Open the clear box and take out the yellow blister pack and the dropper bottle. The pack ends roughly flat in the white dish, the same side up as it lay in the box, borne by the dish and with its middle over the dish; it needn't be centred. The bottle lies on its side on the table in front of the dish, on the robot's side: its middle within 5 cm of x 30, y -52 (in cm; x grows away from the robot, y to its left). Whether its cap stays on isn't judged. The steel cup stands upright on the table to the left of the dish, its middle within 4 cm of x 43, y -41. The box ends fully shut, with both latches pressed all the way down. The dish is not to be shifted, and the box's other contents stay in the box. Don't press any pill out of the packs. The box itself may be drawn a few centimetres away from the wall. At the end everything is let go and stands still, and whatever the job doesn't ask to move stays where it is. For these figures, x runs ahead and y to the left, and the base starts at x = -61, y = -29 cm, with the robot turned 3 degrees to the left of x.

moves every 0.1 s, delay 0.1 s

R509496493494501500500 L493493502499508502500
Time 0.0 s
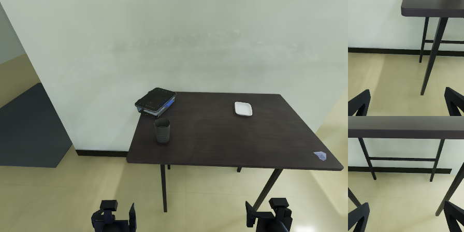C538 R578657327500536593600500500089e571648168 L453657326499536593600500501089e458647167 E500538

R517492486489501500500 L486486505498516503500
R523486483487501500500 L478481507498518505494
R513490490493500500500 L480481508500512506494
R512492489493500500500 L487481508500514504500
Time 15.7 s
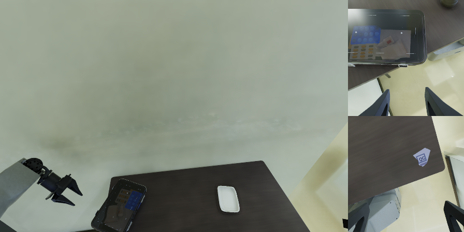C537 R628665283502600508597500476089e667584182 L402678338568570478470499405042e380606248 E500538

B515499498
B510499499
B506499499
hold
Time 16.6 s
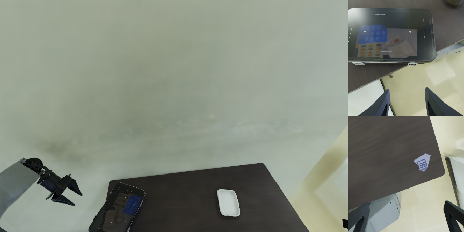C537 R627667280502600508597500474089e664585178 L402680339567570477468499405042e378607249 E501542

E522615
E501540
hold
hold
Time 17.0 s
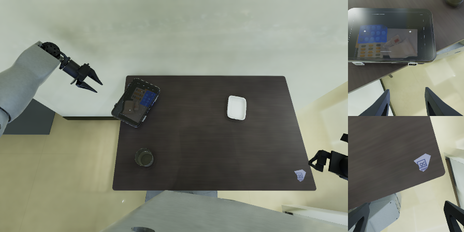C568 R628656266503600508593500462089e652575160 L412669353564570469457499410042e377597267 E508569

L499511492
L497524485
L496529481
L495534478
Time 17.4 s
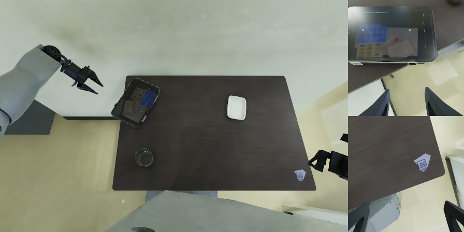C568 R628656266503600508593500462089e652575160 L411673350564570470457501410042e377598265 E508569

L498531481499501500500e500501497
L500527484e500499499
L506518490
L510507502
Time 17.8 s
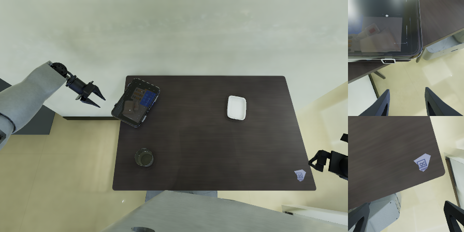C568 R628656266503600508593500462089e652575160 L411686342563570467455498411042e377599263 E508569

L512507501
L508504499
L509504500
L507504499
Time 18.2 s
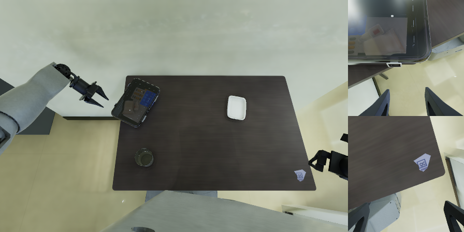C568 R628656266503600508593500462089e652575160 L414688343564570468456500410042e378601264 E508569

L508504499e501496504
L508504499e501496504
L507501501
L507498505
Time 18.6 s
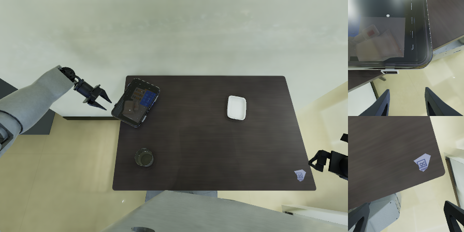C568 R628656266503600508593500462089e652575160 L417692341563570467455498411042e378601264 E508569

L506499503
L503500501
L502499501
hold
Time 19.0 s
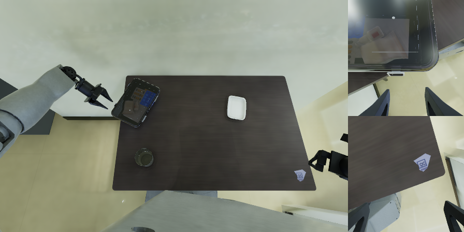C568 R628656266503600508593500462089e652575160 L418691342563570468455499410042e379601265 E508569

hold
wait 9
L505501500
L509504501
L508503500
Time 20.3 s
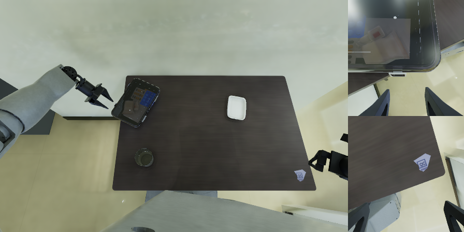C568 R628656266503600508593500462089e652575160 L419692343563571468456499410042e379601265 E508569

L509502500
L506502500
L507503500
L504501500
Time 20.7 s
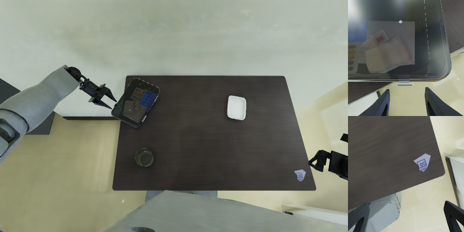C568 R628656266503600508593500462089e652575160 L422693343563570468456499410042e381603266 E508569

L505501499
L504502499
L504503499
L506503499
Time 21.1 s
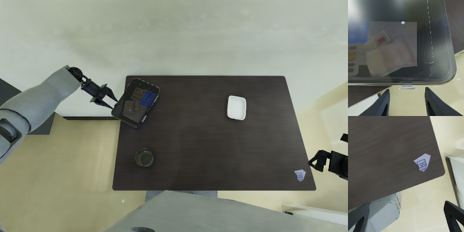C568 R628656266503600508593500462089e652575160 L423694343563570468456500410042e381603266 E508569

L504502499499500500494
L501500499499500500494
L499499499500500500488
L499499499500500500488
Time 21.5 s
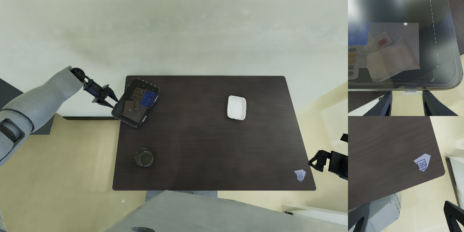C568 R628656266503600508593500462089e652575160 L425695343564570468456499410034e382604266 E508569

L499499498500500500488
L499499498500500500488
L499499499500500500488
L500498500500500500488
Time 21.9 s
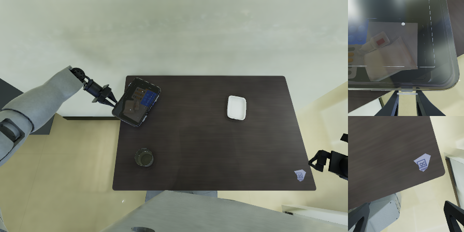C568 R628656266503600508593500462089e652575160 L425695343564570468456499410020e382604266 E508569

L501498500500500500494
L500499499500500500494
L501499500500500500494
L500498500500500500504
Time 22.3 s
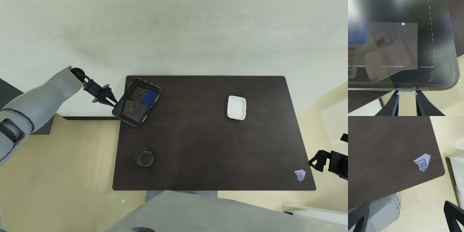C568 R628656266503600508593500462089e652575160 L425695343564570468456499410020e382604266 E508569

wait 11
L501499495500498500500
L503499490500496500500
L502499485499495500500
L500500483499495500500
L499499484499495500500
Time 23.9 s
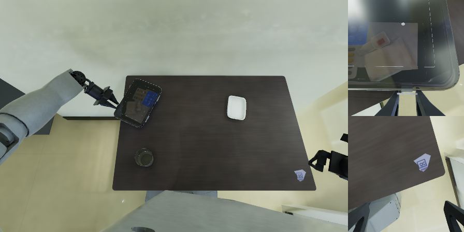C568 R628656266503600508593500462089e652575160 L427695341566570472461500408020e379603262 E508569

L499500484499495500500
L497500489502497508500
L495500495505499515500
L493498497506501518500
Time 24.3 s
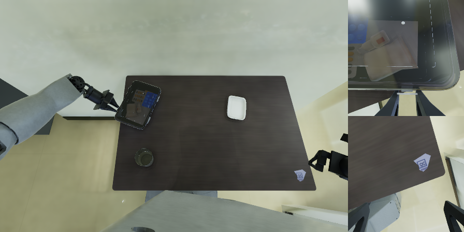C568 R628656266503600508593500462089e652575160 L428695337563575478467500406020e374600258 E508569

L494497498506500517500
L493498498506500518500
L494498499506501518500
L494497499506501517500
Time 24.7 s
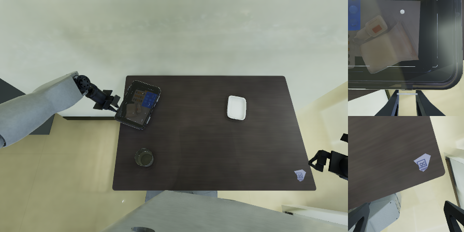C568 R628656266503600508593500462089e652575160 L426695337542589486467501406020e370595256 E508569

L495497499506500517500
L496498499503500511522
L498498499501500504522
L498499500500500500516
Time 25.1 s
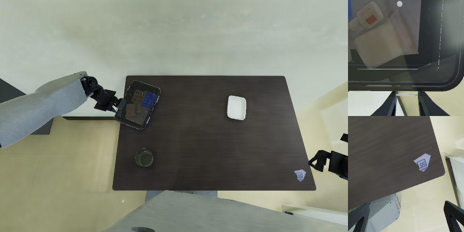C568 R628656266503600508593500462089e652575160 L425695337525596491466500406032e368592255 E508569

L498498500
L497498500
L497498500
L499498500
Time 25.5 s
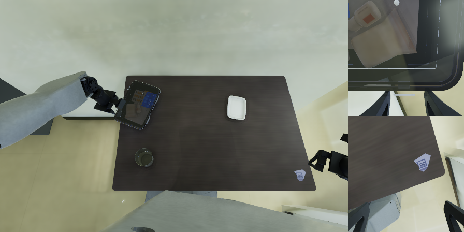C568 R628656266503600508593500462089e652575160 L425695337525596491466500406040e368592255 E508569

L493489506
L488479512
L486479519497500494500
L489481528496499487500
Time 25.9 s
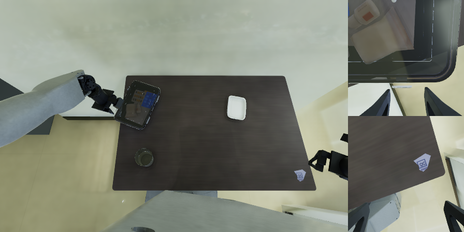C568 R628656266503600508593500462089e652575160 L423692338527596488465498406040e368592256 E508569

L493488531495499484500
L500493528495500484500
L507495531495500484500e530524523
L509495535494499483500e537526529
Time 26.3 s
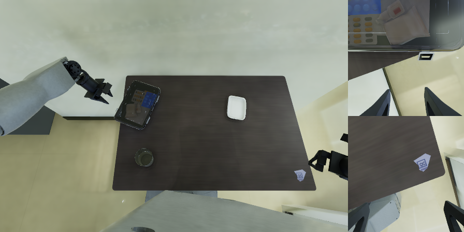C568 R628656266503600508593500462089e652575160 L418687348546587482466499406040e373594262 E508569

L513497539494499483500
L515499537495500485500
L516498529498500489500
L519500521500499493505
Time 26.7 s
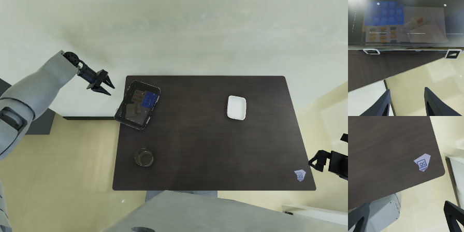C568 R628656266503600508593500462089e652575160 L421687360563574476466498406040e387603273 E508569

L519504511499500496505
L514506507
L510503504
L509501503
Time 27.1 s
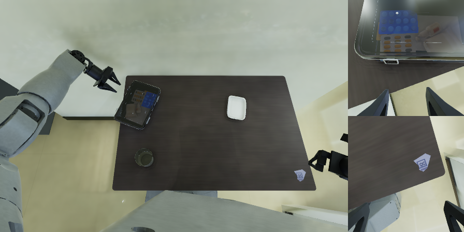C568 R628656266503600508593500462089e652575160 L427688364567570475467499406044e395606279 E508569

L508502502e501495505
L508503501e501495505
L507500503
L506498505
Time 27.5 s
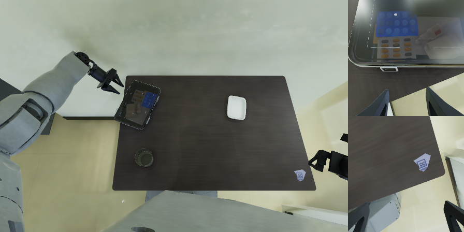C568 R628656266503600508593500462089e652575160 L430691364566570474466498406044e396606280 E508569

L507501503
L506502501
L505501501
L503499501
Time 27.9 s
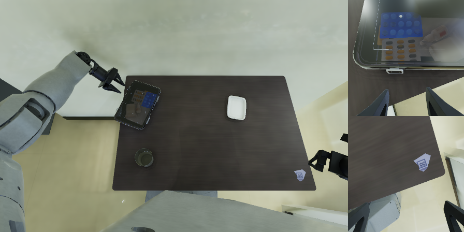C568 R628656266503600508593500462089e652575160 L431691365567570475466499406044e396606281 E508569

L502499501
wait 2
L501498501
L500498501
hold
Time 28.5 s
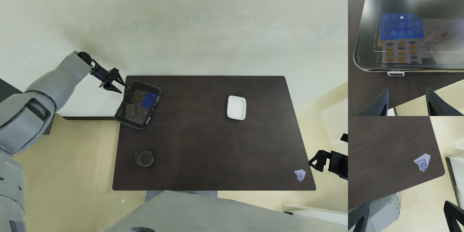C568 R628656266503600508593500462089e652575160 L432691365567570475466499406044e397606281 E508569

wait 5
L506502501
L510504502
L510503501
L510502501
L507502502
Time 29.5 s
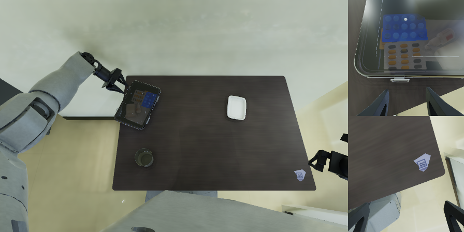C568 R628656266503600508593500462089e652575160 L435693365567570475466499406044e399607282 E508569

L507503502
L505502502
L506501500
L506501500
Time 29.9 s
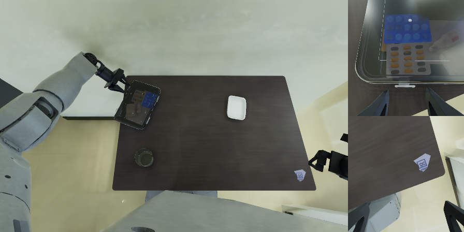C568 R628656266503600508593500462089e652575160 L437695366567570475466499406044e401608283 E508569

L505501500
L505502499
L504501500500500500494
L502500500500500500494
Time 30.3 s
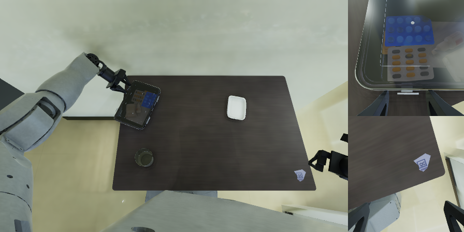C568 R628656266503600508593500462089e652575160 L439695366567570475466499406044e402608283 E508569

L500499499500500500488
L500498500500500500488e497495502
L500498499500500500488
L500497501500500500488
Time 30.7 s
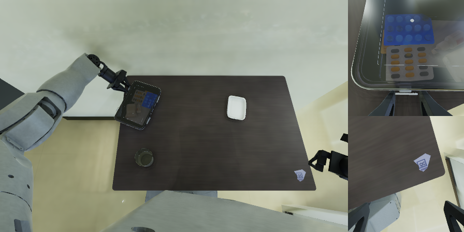C568 R628656266503600508593500462089e652575160 L439697366566571475466498406027e402608283 E508569

L500497502500500499488
L500498500500500500488
L499498500500500500494
L500498499500500500494
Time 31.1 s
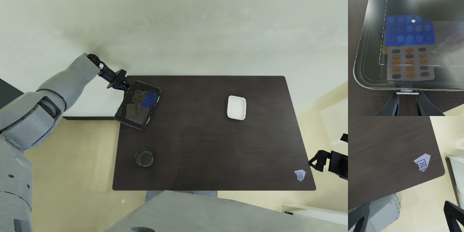C568 R628656266503600508593500462089e652575160 L439696366567570475466499406020e402608283 E508569

L500499500500500500494
L500499499500500500504
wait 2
L499499500502500507500
L497499501505500513500
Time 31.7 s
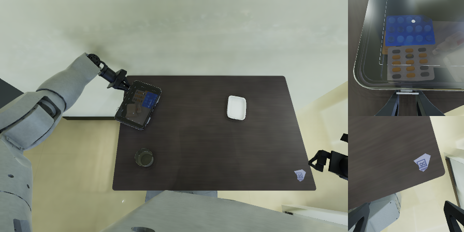C568 R628656266503600508593500462089e652575160 L440696366566571476466499406020e401607283 E508569

L495497501506500517500
L495497500506500517500
L495497499506501517500
L495497499506501517500
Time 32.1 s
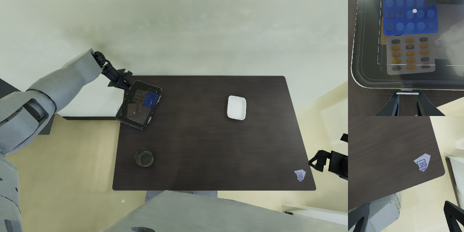C568 R628656266503600508593500462089e652575160 L439696367549586482466500406020e394604280 E508569

L495497500506500517500
L496497500506500517500
L497486499506500517500
L498475499506500517500
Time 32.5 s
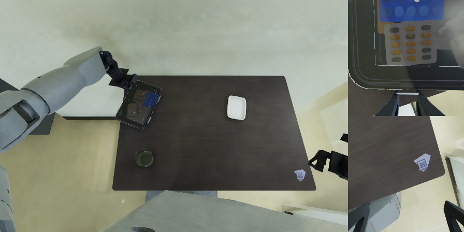C568 R628656266503600508593500462089e652575160 L437695368527596490467500406020e389600279 E508569

L501466499506501517500
L502463501507501517500
L505464501508501517500
L507466500508501517500
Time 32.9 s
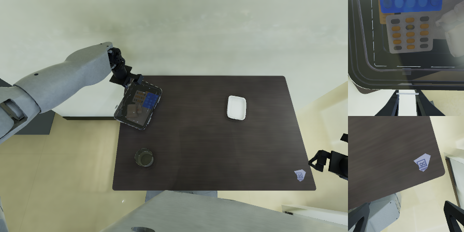C568 R628656266503600508593500462089e652575160 L438685367502600498466499406020e385595279 E508569

L509468498507500517500e502493506
L512467498507500517500e505494509
L515470497507501517500
L518470497507501517500
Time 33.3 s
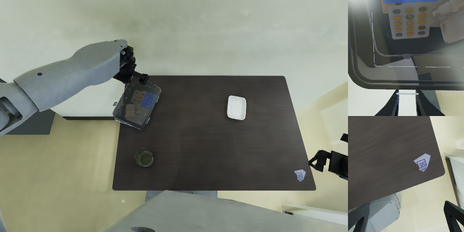C568 R628656266503600508593500462089e652575160 L439674365476597508467499406020e385592281 E508569

L515479499504501509520
L510489502501501502520
L502496503501500500514
L497498502
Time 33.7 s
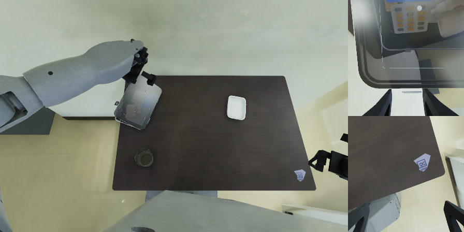C568 R628656266503600508593500462089e652575160 L444668365466593512465499406037e387591285 E508569

L498499501
L499498501
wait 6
L496495500502507495500
L492492501503513491500
L485491496503515489500
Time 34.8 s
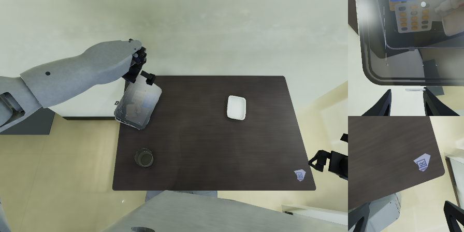C568 R628656266503600508593500462089e652575160 L444667366470594517460504409038e385590283 E508569

L483493495504515490500
L488497490504515490500
L492499488503515490500
L494501487503516489506
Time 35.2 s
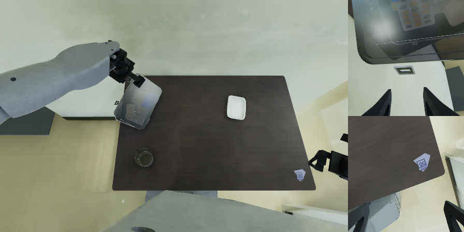C568 R628656266503600508593500462089e652575160 L439664365489595528443517420038e374584274 E508569

L495501487503516489506
L496501486503515490506
L494501487504515490500
L496501487504516489500
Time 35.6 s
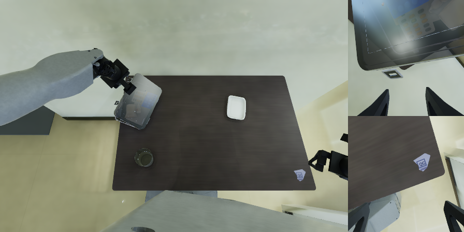C568 R628656266503600508593500462089e652575160 L439665362511594534430532435044e366579265 E508569

L494501487503516490500
L493501487503515490505
L494501488504515490505
L493503487504515490506
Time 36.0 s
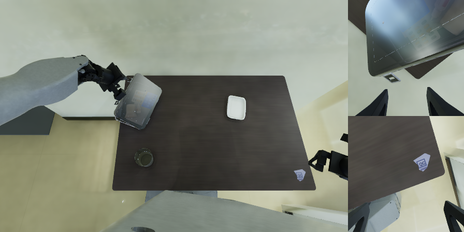C568 R628656266503600508593500462089e652575160 L439664358534587535425548455047e361575258 E508569

L493504487503515490500
L495503487503515490500
L496503489503515490500
L498504489503515490500
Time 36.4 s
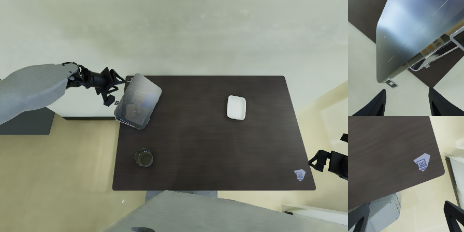C568 R628656266503600508593500462089e652575160 L438664355554578531425562476051e358572254 E508569

L499505490503515490500
L503506490503515490500
L505506492503515490500
L512507492503516489500
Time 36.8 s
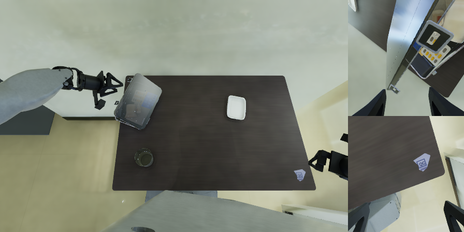C568 R628656266503600508593500462089e652575160 L437665351570567522432573496051e359573254 E508569

L514508493503516489500
L513509494504515489500
L512508496503514491500
L509505498502509494500
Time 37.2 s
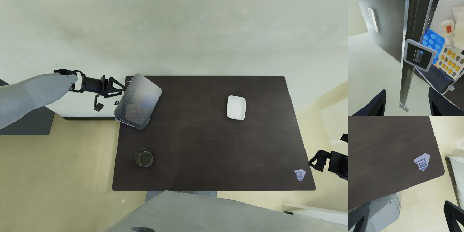C568 R628656266503600508593500462089e652575160 L441668348583554509445582514051e362579258 E508569

L509502500500503497500
L510500499
L508501498
L508502498
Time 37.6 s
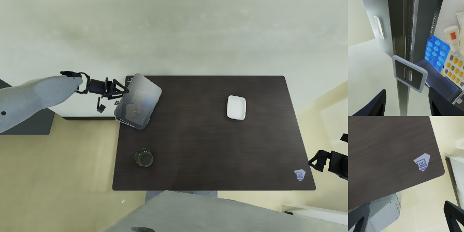C568 R628656266503600508593500462089e652575160 L443670348586551505449584518051e365583260 E508569

L508501498
L507500498500501500495
L506499497500501499495
L504499498500500499492
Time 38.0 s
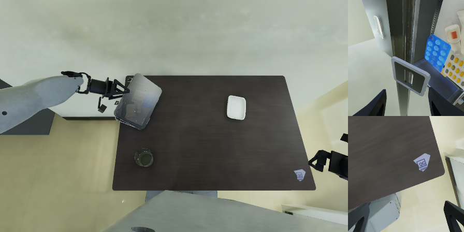C568 R628656266503600508593500462089e652575160 L444671348586551505449584518048e365583260 E508569

L503499498500500500492
L503500498500500500492
L503499498499501500492
L501499499499500500492
